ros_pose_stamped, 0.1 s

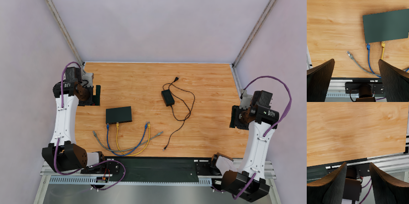R 166 -370 209, 40 -7 -91, -17 -99 0, 39. L 276 346 216, 45 0 -89, 0 -100 0, 77. Camera -152 20 963, 51 1 -86, 1 -100 0
right_pose: {position: {x: 0.1665, y: -0.3701, z: 0.2091}, orientation: {x: 0.975, y: -0.081, z: 0.207, w: 0.018}}
right_gripper: {position: 0.0392}
left_pose: {position: {x: 0.2765, y: 0.3465, z: 0.2162}, orientation: {x: -0.973, y: -0.001, z: -0.232, w: 0.000}}
left_gripper: {position: 0.0773}

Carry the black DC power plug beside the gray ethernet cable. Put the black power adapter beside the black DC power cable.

right_pose: {position: {x: 0.1685, y: -0.3710, z: 0.2101}, orientation: {x: 0.974, y: -0.082, z: 0.211, w: 0.019}}
right_gripper: {position: 0.0400}
left_gripper: {position: 0.0771}
